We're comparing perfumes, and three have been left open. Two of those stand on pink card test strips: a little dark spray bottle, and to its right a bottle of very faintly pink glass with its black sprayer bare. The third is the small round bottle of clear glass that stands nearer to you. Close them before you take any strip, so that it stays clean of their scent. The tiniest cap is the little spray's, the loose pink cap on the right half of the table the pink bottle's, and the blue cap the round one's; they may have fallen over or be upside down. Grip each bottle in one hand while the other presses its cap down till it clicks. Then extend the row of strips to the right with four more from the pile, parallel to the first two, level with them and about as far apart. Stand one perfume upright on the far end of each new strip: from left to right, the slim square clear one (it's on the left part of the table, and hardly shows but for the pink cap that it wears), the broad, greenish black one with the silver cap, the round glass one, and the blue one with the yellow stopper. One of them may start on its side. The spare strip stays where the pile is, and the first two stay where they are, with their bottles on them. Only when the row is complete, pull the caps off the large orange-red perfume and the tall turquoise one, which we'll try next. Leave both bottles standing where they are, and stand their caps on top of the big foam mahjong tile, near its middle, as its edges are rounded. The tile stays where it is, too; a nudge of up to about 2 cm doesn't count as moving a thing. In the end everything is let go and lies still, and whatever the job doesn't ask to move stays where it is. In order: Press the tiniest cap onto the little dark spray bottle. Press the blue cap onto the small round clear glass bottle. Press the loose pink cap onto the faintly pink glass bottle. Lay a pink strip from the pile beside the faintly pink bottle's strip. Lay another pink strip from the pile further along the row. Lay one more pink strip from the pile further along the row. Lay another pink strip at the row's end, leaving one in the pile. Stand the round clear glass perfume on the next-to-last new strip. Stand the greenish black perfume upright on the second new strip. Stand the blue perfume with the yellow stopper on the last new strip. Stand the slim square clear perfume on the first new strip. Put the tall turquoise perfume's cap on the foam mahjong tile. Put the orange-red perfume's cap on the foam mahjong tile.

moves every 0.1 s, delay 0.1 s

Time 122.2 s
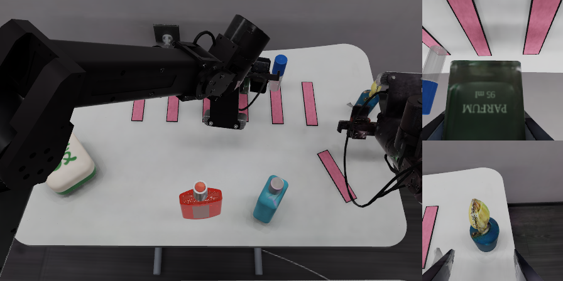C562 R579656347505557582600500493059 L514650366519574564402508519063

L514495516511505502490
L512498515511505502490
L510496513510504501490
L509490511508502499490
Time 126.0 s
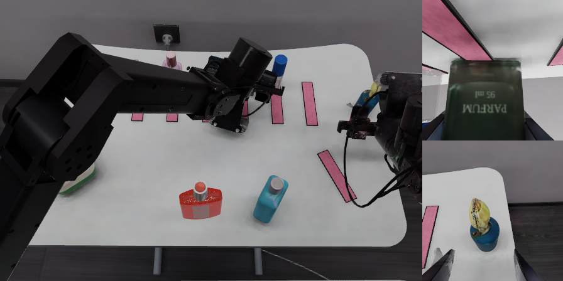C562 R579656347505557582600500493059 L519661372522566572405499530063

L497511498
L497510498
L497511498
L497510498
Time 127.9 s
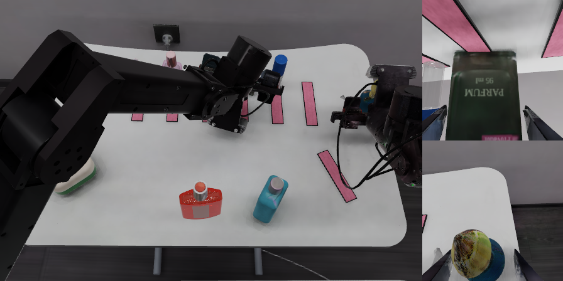C562 R580662356505557582600501494059 L518658370522566572405499530076

R501500503 L499493495
R501500502 L500492496
L500491495
L499490494
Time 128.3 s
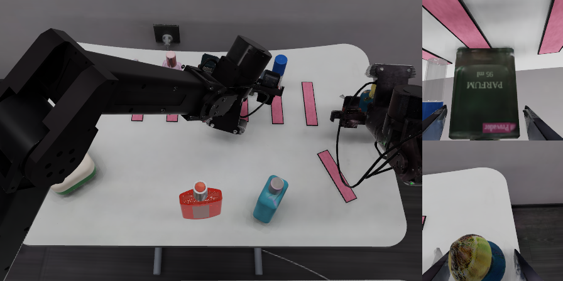C562 R580663356505557582600501494059 L518656368522566572405499530076

R501499501 L499490494
L499492496
R501499501500500500464 L500495498
R500499500500500500464 L500497498
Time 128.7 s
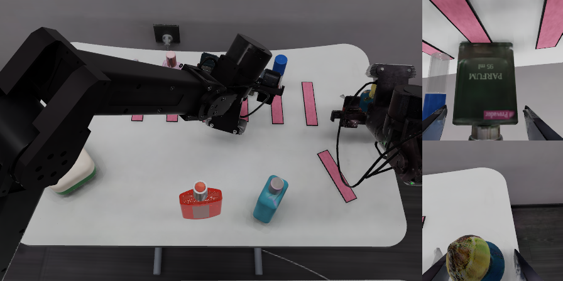C562 R580663357505557582600500494053 L517654367522566572405499530076

R500500500499500500477 L500497498
R500500499499500500489 L500497498
R500500499499500500489 L500496499
R500500499500500500489 L501497499
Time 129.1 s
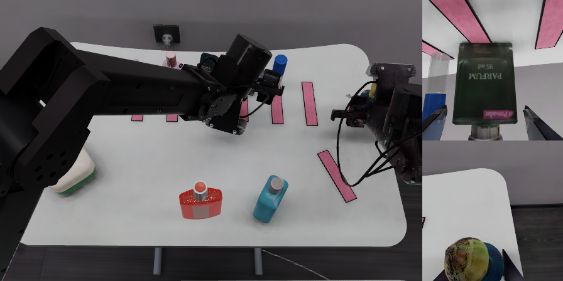C562 R580663357505557582600500494036 L517654367522566572405499530076

hold
hold
hold
hold
R500492502 L499495496501497496473
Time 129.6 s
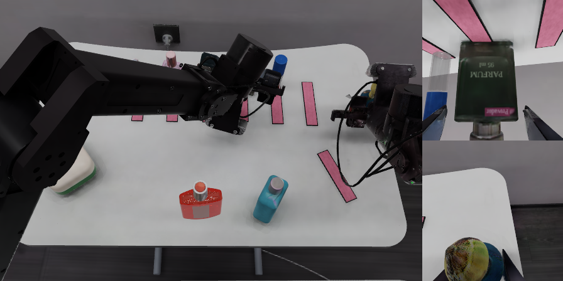C562 R580663357505557582600500494035 L517653367522566572405499530076

R500484503 L499492492502494492473
R494479508500499500490 L499487488503490487485
R487477513 L498485486504487484500
R477485516500498500490 L496484486504486482500
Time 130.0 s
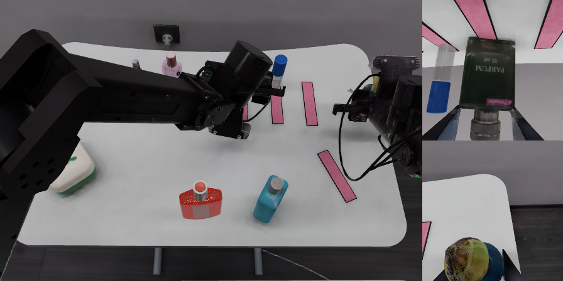C562 R579659357505558581600500494035 L517651364522563574403506524050

R473491517 L494483486503486481500
R471495517500499500490 L492484487503486481500
R471496517501499500490 L491485487503486481500
R471496517 L490486487502487480500
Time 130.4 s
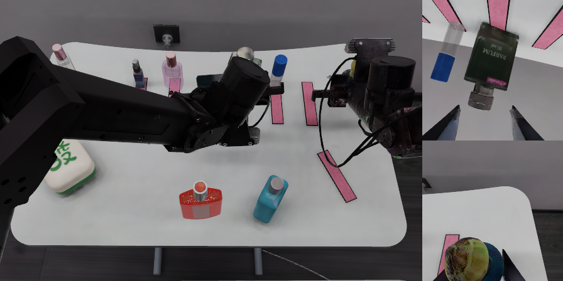C562 R569654363501558581600500499035 L515645358521555581404525508050

R470495518501500501490 L489486488502487480500
R473500516501500501490 L488487489502487480500
R477505514 L487488489501487480500
R488512509 L486489490501488480500
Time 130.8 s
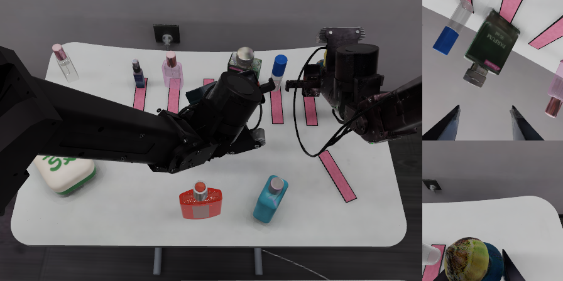C562 R556655369498558581600500502035 L510639352519548586413549492050

R497515506 L485490491501487480500
R502509505 L485491492500487479500
R502499506503501500490 L484492492500488479500
R502493506503501500490 L483493493500488480500
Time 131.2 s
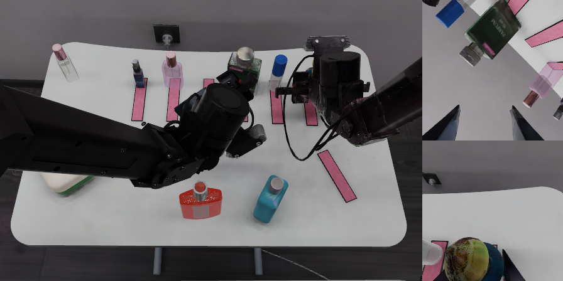C562 R553661369498560580600499503035 L505636348516543589426565481050

R502494505 L483493494500487480500
R501495505 L483494495500487480500
R501495504 L482495496499487480500
R501496503 L481497498499487480500
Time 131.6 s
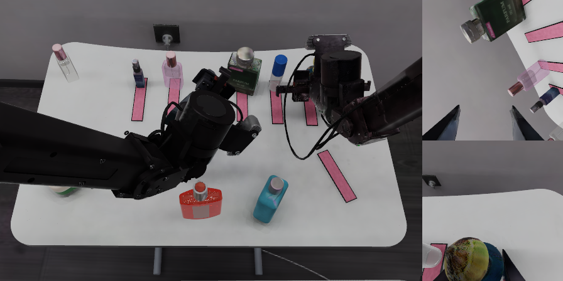C562 R553660370498559581600500502035 L498633345511540591450582470050

R501497502 L480498499499487480500
R501498502 L478500500499487481500
L479499501498486481500
L479500503498486481500
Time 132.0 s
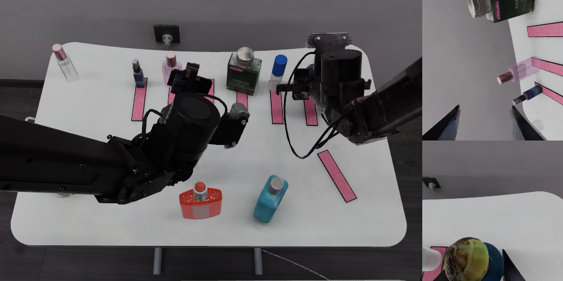C562 R553659370499558581600500502035 L491631345505539592476590464050

L478502503498486482500
L476504504497485483500
L476504506497485483500
L475505507497484483500
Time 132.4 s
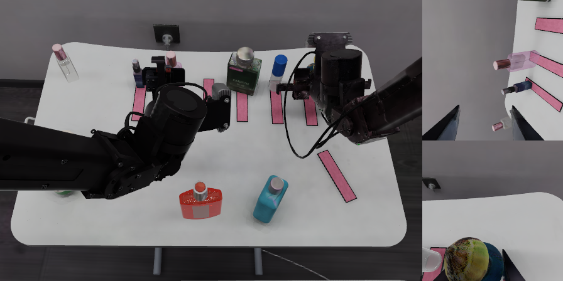C562 R553659370499558581600500502035 L483631346497540591503591460050

L476506508496484483500
L476505507497484484500
L476505507497484484500
L477505507498484484500
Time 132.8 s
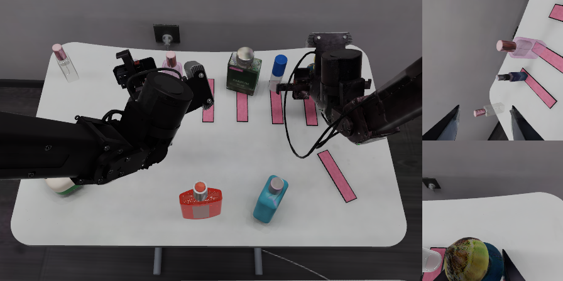C562 R553659370499558581600500502035 L474632348488545588529587460050

L477505507498484483500
L478506507499485483500
L478507507499485483500
L479507507500485484500
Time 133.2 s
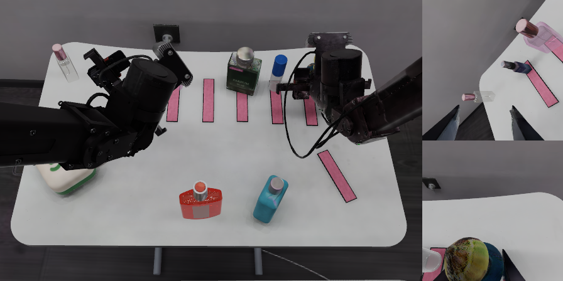C562 R554659370499558582600500502035 L465633350480549585550579466050

L479507507500485483500
L480507507501485483500
L480508507501485483500
L480509508502485483500
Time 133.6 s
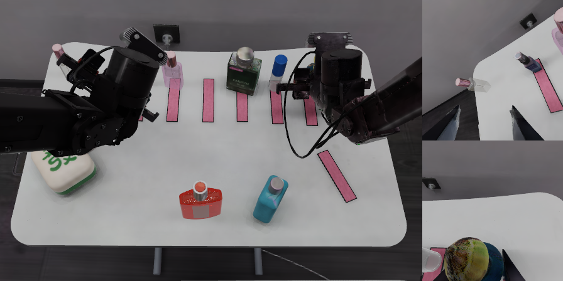C562 R554659371499558582600500502035 L456635353473553580573566481050

L480510509502485483500
L481512510502485483500
L481514510503486483500
L481516511504487483500
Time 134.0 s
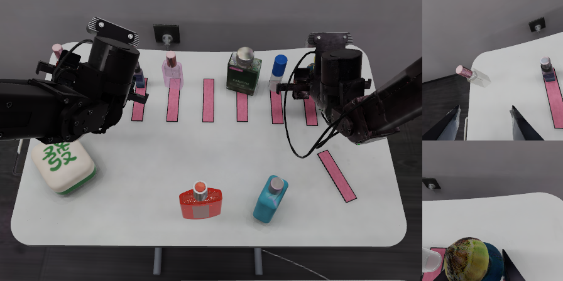C562 R554659371499558582600500502035 L448637356469556577587550499050

L482516513505487483500
L482517515505488482500
L482517516506488482500
L481516517507488482500
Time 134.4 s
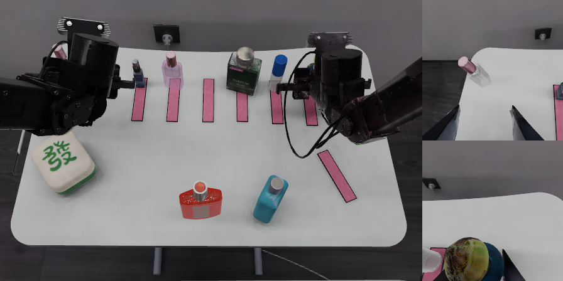C562 R554659371499558582600500502035 L440642360467558575594531517050

L481515516507489483500
L489510511505493488500
L490509509504494490500
L490510508504495491500
